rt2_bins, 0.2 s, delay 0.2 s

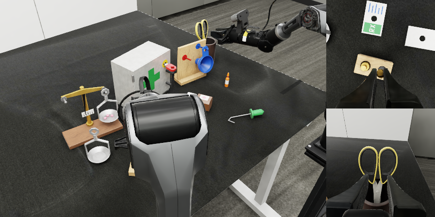R 573 -427 160, 98 13 -14, 13 -99 0, 28. L 301 153 82, 28 -17 -95, -52 -86 0, 8. Camera -143 470 685, 59 -50 -64, -65 -76 -1

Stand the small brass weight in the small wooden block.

0 128 128 128 128 128 128 185 128 128 128 128 128 128 253
